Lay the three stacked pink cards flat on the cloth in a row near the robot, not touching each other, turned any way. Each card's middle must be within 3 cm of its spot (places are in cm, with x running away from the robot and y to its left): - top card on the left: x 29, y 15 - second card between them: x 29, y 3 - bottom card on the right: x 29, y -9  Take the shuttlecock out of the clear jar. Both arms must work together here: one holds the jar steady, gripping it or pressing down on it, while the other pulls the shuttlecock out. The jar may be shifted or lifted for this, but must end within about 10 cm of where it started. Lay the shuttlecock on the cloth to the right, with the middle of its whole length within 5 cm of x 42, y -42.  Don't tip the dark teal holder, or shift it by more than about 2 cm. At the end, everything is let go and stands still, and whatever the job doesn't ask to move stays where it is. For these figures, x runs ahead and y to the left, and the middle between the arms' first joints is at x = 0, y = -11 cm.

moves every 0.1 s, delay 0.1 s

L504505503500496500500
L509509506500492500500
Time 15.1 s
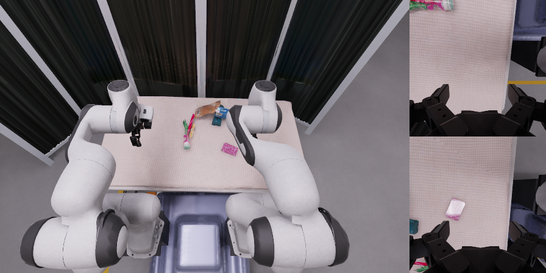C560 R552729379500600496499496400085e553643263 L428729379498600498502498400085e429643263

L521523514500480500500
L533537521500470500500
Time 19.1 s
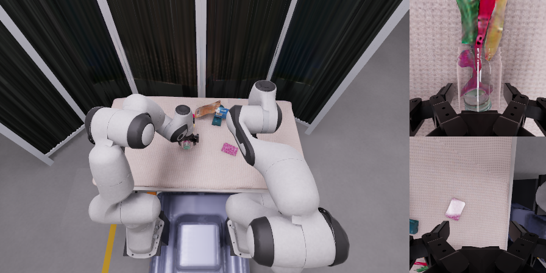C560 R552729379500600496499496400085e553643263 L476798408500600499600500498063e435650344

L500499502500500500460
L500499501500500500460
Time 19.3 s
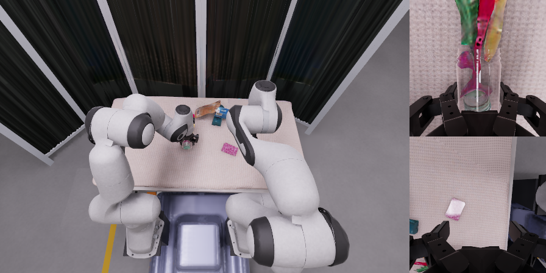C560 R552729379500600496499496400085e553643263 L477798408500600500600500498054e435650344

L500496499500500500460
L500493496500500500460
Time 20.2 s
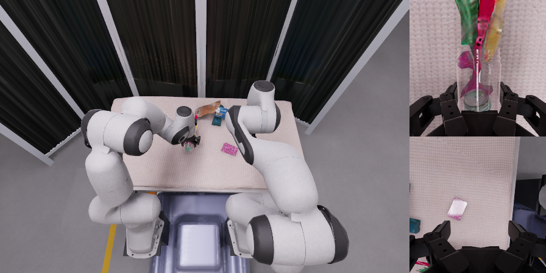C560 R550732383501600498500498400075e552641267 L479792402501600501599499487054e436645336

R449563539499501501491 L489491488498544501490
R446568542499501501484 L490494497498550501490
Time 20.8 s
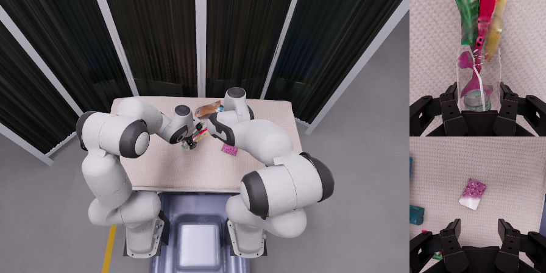C560 R527760401501600500500500400046e549636302 L477789405500600502558502418054e433645335

R457552539499502501495 L498501517497548501490
R469540530499502500494 L498502510497538501490
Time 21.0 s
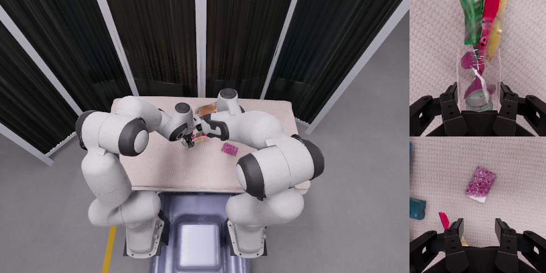C560 R523766405500600500500500400042e548636310 L477789407500600502542502409054e432645336

R477529523 L498502505497529500490
R486517515 L498501500497519500490
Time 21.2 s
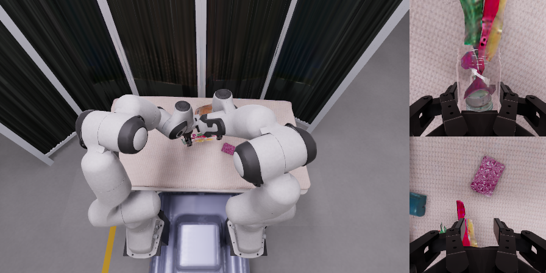C560 R519771409500600499500499400040e547638319 L477789409501600502525502403054e431646338

R491509510 L498500498497511501490
R494505506 L498500497497507501490
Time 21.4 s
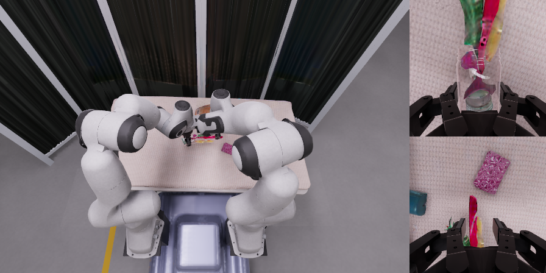C560 R518772410500600499500499400040e547639321 L477790409501600502521501402054e431647339

R495503503 L498499497498505501490
R496504502 L497499497498504501490
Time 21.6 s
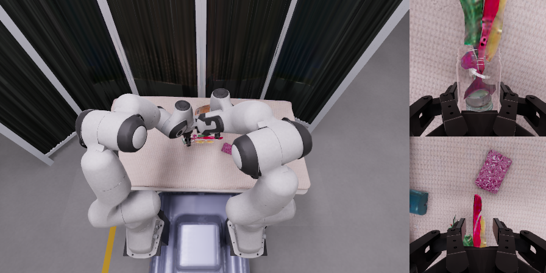C560 R518772410500600499500499400040e547639321 L477790409501600502520501402054e431647339

R496504501 L497499498498503501490
R496504501 L497499498
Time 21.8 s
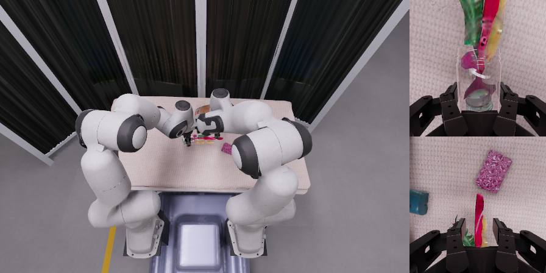C560 R518772410500600499499499400040e546639321 L477790408500600501519501402054e431647339

R497503501 L498499499
R499502501
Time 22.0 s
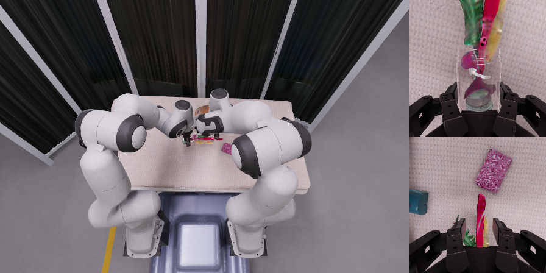C560 R517773410500600499499499400040e546639322 L477789408500600500518500402054e430646339

hold
hold
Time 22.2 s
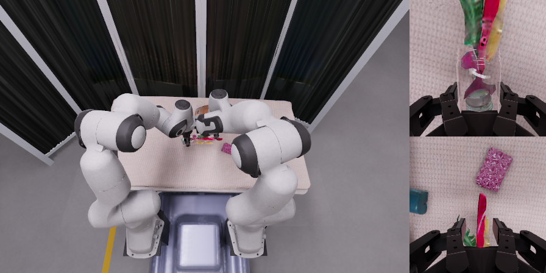C560 R517773410500600499499499400040e546639322 L477789408500600500517500402054e430646339

hold
hold
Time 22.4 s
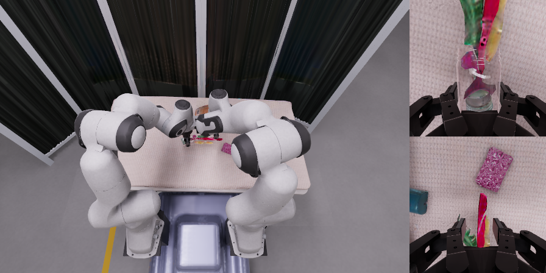C560 R517774411500600500499500400040e546639323 L477789408500600500517500402054e430646339

R501507499
R501514497
R501525496500501500500
R502535493
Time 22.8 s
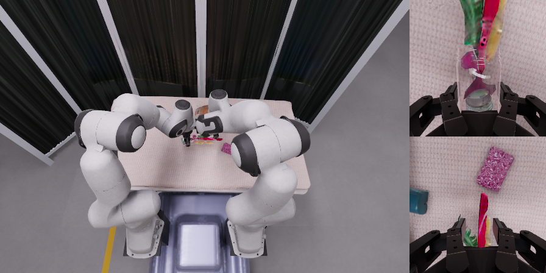C560 R517776411500600500499500400040e546640324 L477789408500600500517500402054e430646339

R502534493
R502530494
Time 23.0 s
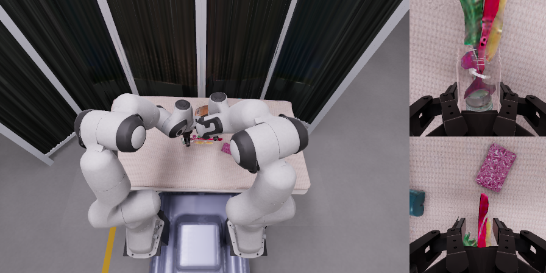C560 R517781410500600500498500400040e546641327 L477789408500600500517500402054e430646339

R502519497500501500460
R502509498500501500460
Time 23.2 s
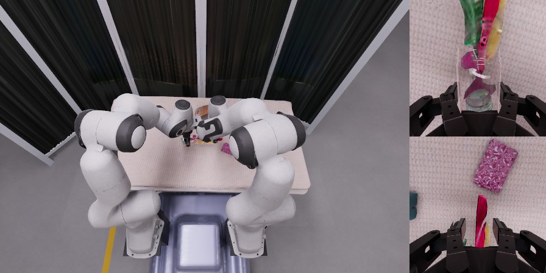C560 R517785410500600499498499400037e545642330 L477789408500600500517500402054e430646339

R502503498500501500463
R502499499500501500472
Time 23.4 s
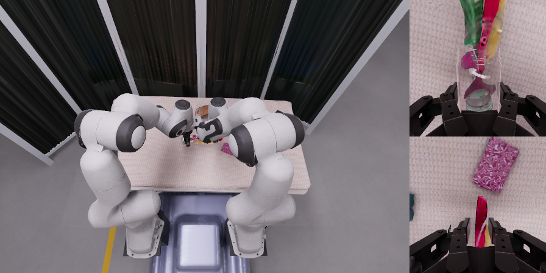C560 R517786409500600499497499400014e545643331 L477789408500600500517500402054e430646339

R502499499501500500482
R502499499501500500491
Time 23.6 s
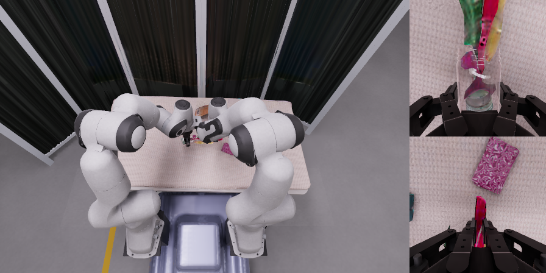C560 R517786410500600499497499400006e545643331 L477789408500600500517500402054e430646339

R507498500500500500494
R513498500500500500494
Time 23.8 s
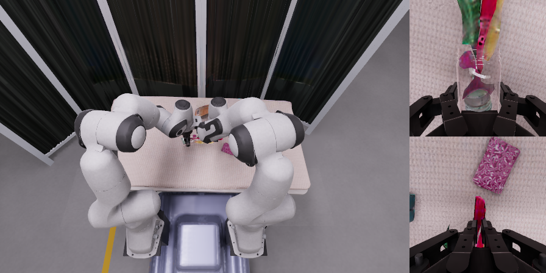C560 R517786410500600500497500400006e545643331 L477789408500600500517500402054e430646339

R528497503500500500494
R542496505
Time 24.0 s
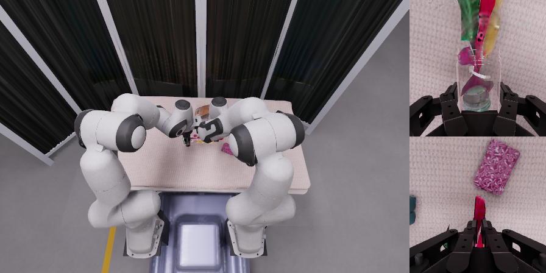C560 R520786411500600500495500400006e546643332 L477789408500600500517500402054e430646339

R555495507
R563494508
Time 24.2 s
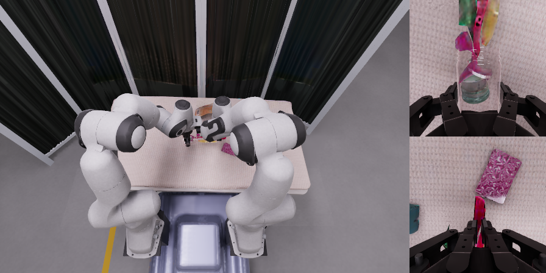C560 R528786413501600500495500400006e548643332 L477789408500600500517500402054e430646339

R560494506
R552494504
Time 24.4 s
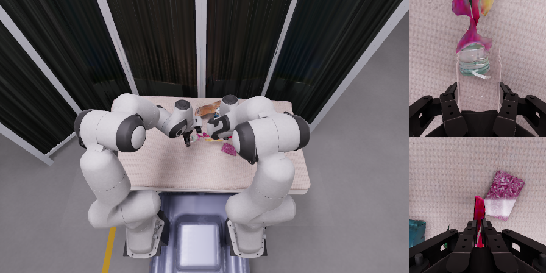C560 R536786414501600500495500400006e550643332 L477789408500600500517500402054e430646339

R536494501500497502494
R522494499500497502494
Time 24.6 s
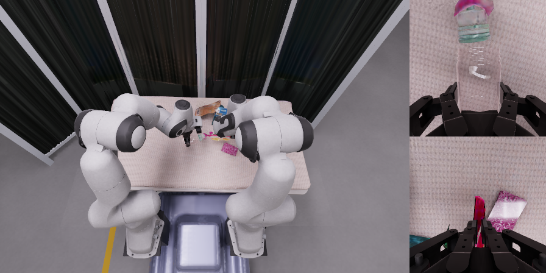C560 R544786415502600500495500400006e552643332 L477789408500600500517500402054e430646339

R510494497500497502494
R503495496
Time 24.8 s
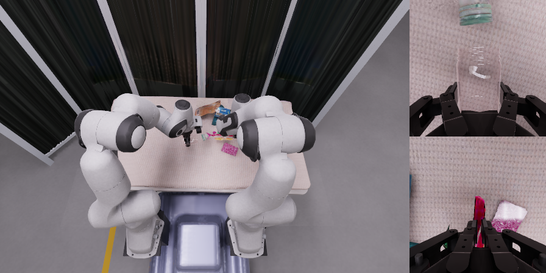C560 R546786415502600500495500400006e552643332 L477789408500600500517500402054e430646339

R500495496
R500495496
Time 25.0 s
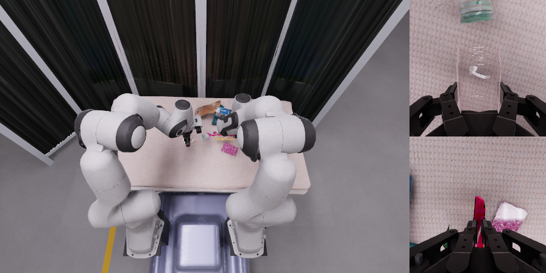C560 R546786415502600500496500400006e552643332 L477789408500600500518500402054e430646339

R500495496
R500495496
